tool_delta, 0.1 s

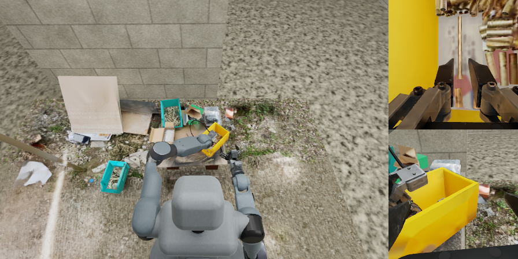R 216 1237 653, -14 25 96, 99 -1 15, 101. L 108 1390 777, 20 84 50, 72 22 -66, 16. Camera 1416, -1 84 54, 100 1 0

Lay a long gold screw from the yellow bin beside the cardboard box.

L499499506500500500500
